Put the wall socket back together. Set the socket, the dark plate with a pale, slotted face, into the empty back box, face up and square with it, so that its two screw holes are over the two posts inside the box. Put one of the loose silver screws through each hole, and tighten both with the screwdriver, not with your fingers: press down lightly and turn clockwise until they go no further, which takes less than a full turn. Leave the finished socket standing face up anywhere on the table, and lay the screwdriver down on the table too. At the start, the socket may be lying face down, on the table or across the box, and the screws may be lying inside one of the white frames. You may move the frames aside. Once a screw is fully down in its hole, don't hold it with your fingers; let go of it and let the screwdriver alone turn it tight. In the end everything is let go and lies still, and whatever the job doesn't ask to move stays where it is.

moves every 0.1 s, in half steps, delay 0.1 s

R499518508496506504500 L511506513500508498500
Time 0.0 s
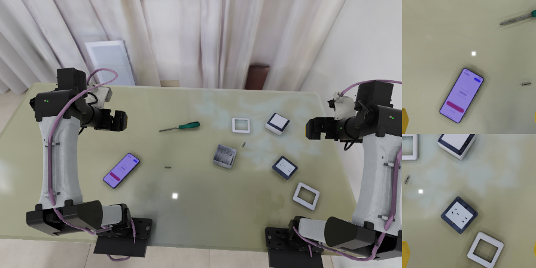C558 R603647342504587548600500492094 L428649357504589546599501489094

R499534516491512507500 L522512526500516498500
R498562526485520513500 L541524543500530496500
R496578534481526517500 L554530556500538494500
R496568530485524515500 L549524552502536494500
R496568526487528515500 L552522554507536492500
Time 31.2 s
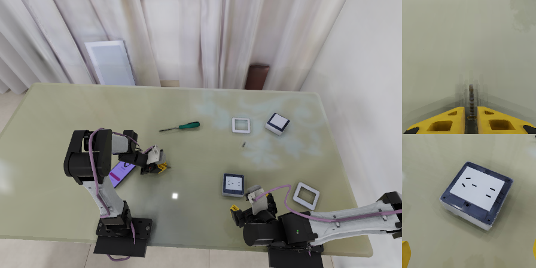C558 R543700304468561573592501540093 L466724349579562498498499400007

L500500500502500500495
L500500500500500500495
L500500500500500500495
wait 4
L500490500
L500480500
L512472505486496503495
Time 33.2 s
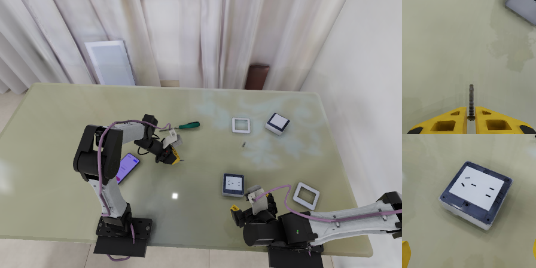C558 R543700304468561573592500540093 L482713352573565481517454413006

L538490501450470531495
L538492501452470533495
L540492499454468533495
L540492495455468535495
L541490493455468535495
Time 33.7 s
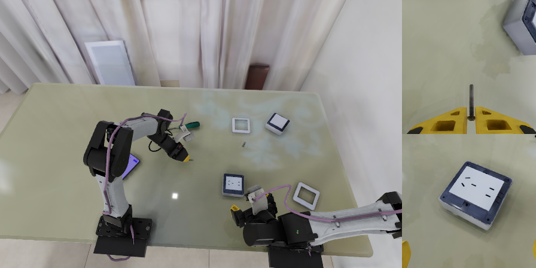C558 R543700304468561573592500540093 L492711351567568471537435433006

L543490493457468537495
L541492493459466537495
L541492489461466539495
L541492487463466542495
L543490485463464542495
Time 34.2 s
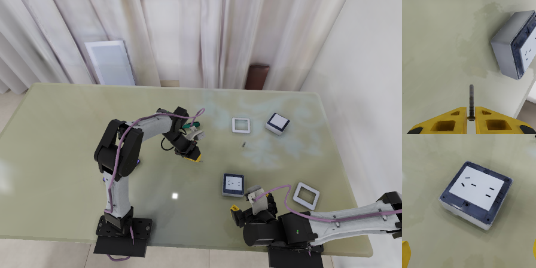C558 R543700304468561573592500540093 L503708348560571463558430458006

L543490483465464542495
L541492481467462544495
L539492481469462546495
L540492477471462546495
L540492475471462546495
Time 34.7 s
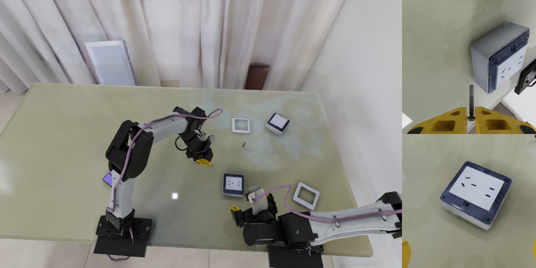C558 R543700304468561573592500540093 L514706342551574456577438485006

L538494473473462546495
L538494471475462548495
L536496468477460548495
L537496464479460549495
L535500462481458549495
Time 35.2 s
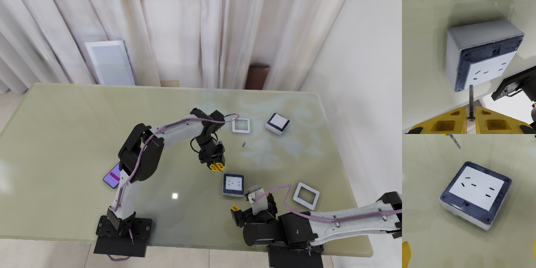C558 R543700304468561573592500540093 L525703334542577451590457510006

L533502462482458551495
L531506460482456551495
L529506462487458549495
L516506477491466539495
L511506483493470536495
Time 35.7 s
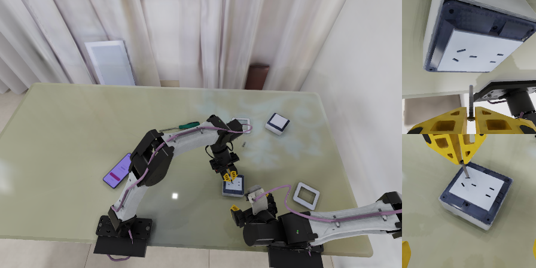C558 R543700304468561573592500540093 L534703323532579448593483532006

L509506487496472532495
L509506487498474530495
L507506486500478528495
L505504490500484522495
L500512502503488516495
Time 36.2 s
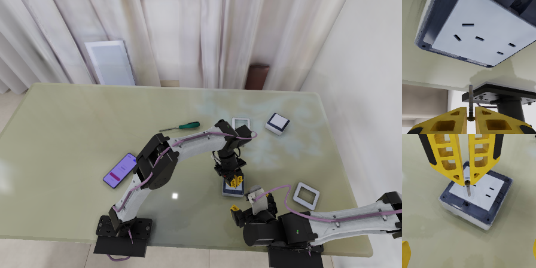C558 R543700304468561573592500540093 L537703318528581448590498544006

L495518510505490512495
L493522512505494510495
L493528512505496510495
L491532513505496508495
L491530511505496508495
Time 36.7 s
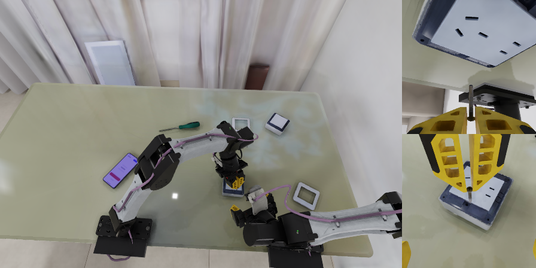C558 R543700304468561573592500540093 L538704317527581448588501547006

L493522512507498509495
L495514512508498507495
L495514514508498507495
L495512514508498507495
L495512514508498507495
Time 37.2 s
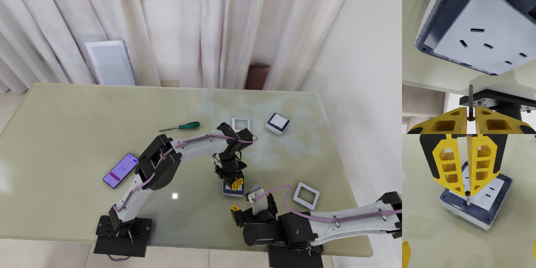C558 R543700304468561573592501540093 L537706317526581448588503548006

L497510512506498504495
L497506508
L500500506
hold
hold
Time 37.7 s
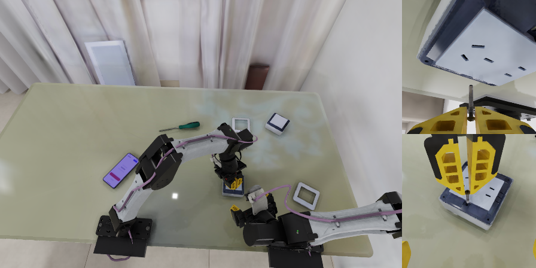C558 R543700304468561573592500540093 L536708318524583450588504548006

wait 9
L498500498
L494502498
L494504498
L494506498
L494508498
L494510498
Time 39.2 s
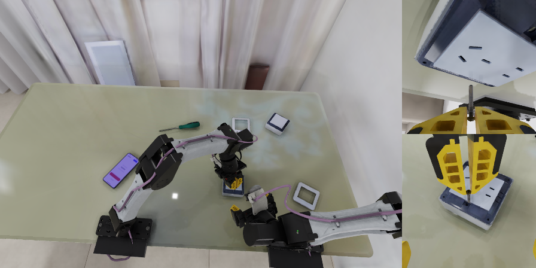C558 R543700304468561573592500540093 L537708318524583451588503548006

L494512498
L492514497
L492512497
L494510498
L494506498
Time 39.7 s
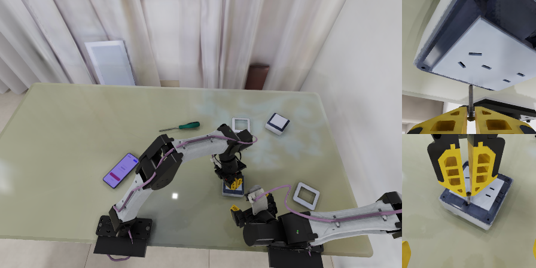C558 R543700304468561573592500540093 L537709318525583451588502548006

L494506498
L494506498
L492506497
L494506498
L496502500
L500498500
hold
